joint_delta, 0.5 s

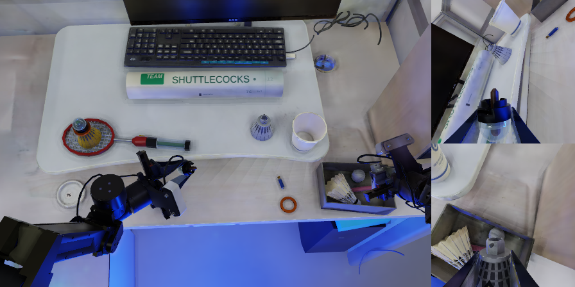R joints -29 73 44 -28 -29 -37, 309 -369 108, 60 19 -77, 30 -95 0, 31. L joints -20 98 26 62 35 62, 340 64 107, 54 -82 -16, -57 -23 -79, 33. Camera 14 5 909, 43 -2 -90, -5 -100 -1

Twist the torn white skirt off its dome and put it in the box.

R508554425634504505469 L500500500500500500467
